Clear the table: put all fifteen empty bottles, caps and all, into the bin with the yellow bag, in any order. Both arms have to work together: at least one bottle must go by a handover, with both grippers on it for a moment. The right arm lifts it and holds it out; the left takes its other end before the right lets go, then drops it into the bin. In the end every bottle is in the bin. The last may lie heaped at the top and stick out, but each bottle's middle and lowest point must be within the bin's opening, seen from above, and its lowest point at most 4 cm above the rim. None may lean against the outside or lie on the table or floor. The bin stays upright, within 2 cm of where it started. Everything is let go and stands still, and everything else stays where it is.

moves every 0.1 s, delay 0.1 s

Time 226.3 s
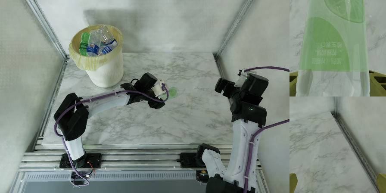C560 R596641347531554578593500464093 L518678353564572528541499409056

L435420533502475500490
L435430533501475500490
L434438534500475501490
L432442536499474501490
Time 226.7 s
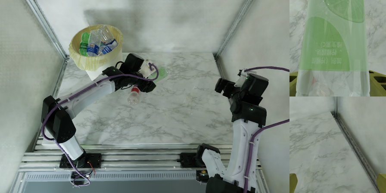C560 R596641347531554578593500464093 L503658366558570542558500419056

L431442536499474501490
L431442535500474500490
L431448533499474500490
L429459535498473500490
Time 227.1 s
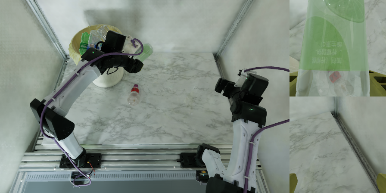C560 R596641347531554578593500464093 L485636379550565557575501434056

L427464537498472500490
L424473544499471499490
L422480549500470497490
L426502551500472497490
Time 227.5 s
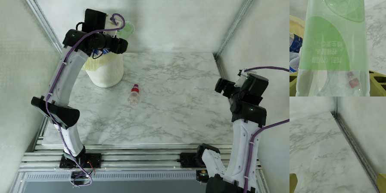C560 R596641347531554578593500464093 L465622395536561571589501454056

L432520552499474498490
L445531541496479499490
L456530535497483499490
L468520522498488500490
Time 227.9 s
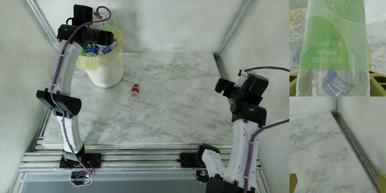C560 R596641347531554578593500464093 L446629409522564574596498473055

L476510513500490500490
L484494503503493500490
L489485497504495500490
L489482496504495500490
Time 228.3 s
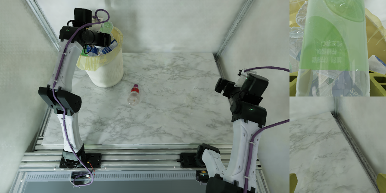C560 R596641347531554578593500464093 L442636413518567572597498477055

L489479496505495500490
L489479496505495500490
L489479496505495500490
L489479496505495500490
L489479496505495500490
L490480496505495500490
L491480496504496499490
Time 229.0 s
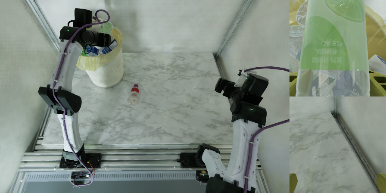C560 R596641347531554578593500464093 L442636413517567572598498478055

L493481496504497499490
L495486497503498499490
L498495497
hold
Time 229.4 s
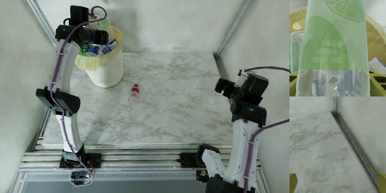C560 R596641347531554578593500464093 L439630412515563576598498482055

L501506501
L501507501
L501507501
L501506501
L501506501
L502506501
L501506501
L501506501
L501506501
L501506501
L501506501
L501506501
L501505501
L501505501499501500538
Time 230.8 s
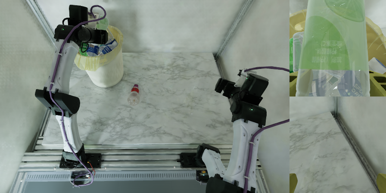C560 R596641347531554578593500464093 L439629412515563576598498482055

L501505501499500500538
L501505501499500500532
L501503501
hold
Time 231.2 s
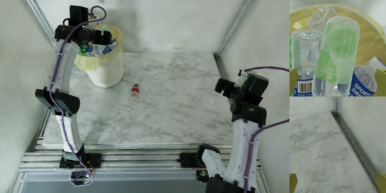C560 R596641347531554578593500464093 L439630412515564576598498482091

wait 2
L501498501
L501498501
L497487487501496500500
L493475474501491501500
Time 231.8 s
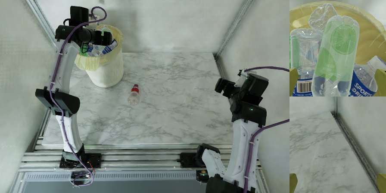C560 R596641347531554578593500464093 L439631412515564575598498482091

L495470454500487502500
L499463435500485503500
L515463420501488503500
L523467417503491503500
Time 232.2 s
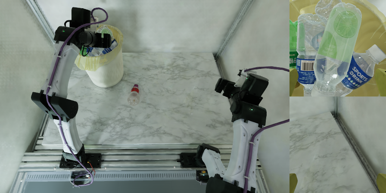C560 R596641347531554578593500464093 L440628402506567574600500492091

L533489425503495501500
L538507435502498500500
L541529452502501497500
L543538467503502495500
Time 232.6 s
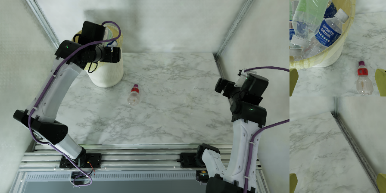C560 R596641347531554578593500464093 L455628377507568573599502490091

L543557481500502494500
L545568491498502494500
L541572496498502493500
L538573497497502493500
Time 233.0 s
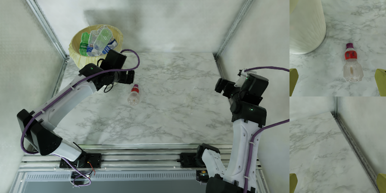C560 R596641347531554578593500464093 L468654368511574567599500483091

L533572498496502495500
L530571497495502496500
L523560495495502498500
L516550494495502500500
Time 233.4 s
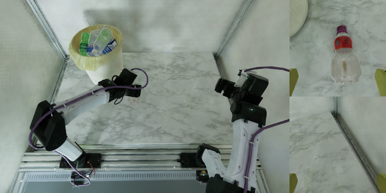C560 R596641347531554578593500464093 L476680365512579560598499482091

L510533494496502501500
L506524494496502502500
L503508495497502501500
L502497496499502501500
